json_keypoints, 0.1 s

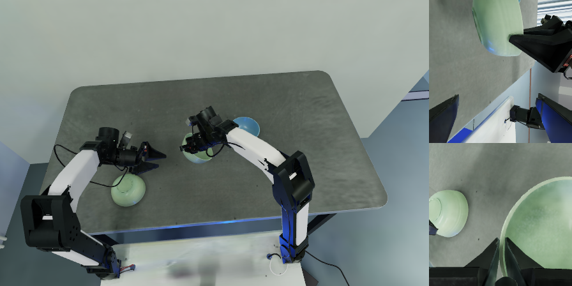R 360 28 159, 19 63 -75, 48 -72 -49, 4. L 306 124 179, 7 -88 -48, -2 -48 88, 75. Camera -132 -39 948, 54 -4 -84, -8 -100 -1
{"right": {"points": [337.6, -48.0, 249.1, 354.2, 36.7, 164.8, 365.7, 19.4, 153.1]}, "left": {"points": [297.2, 229.5, 236.5, 305.1, 101.7, 220.9, 307.1, 147.0, 137.8]}}

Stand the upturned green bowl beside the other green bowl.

{"right": {"points": [335.8, -71.6, 262.2, 350.0, 25.0, 191.7, 358.2, 12.2, 178.7]}, "left": {"points": [301.7, 212.4, 228.2, 313.0, 83.7, 233.0, 314.3, 116.3, 142.6]}}
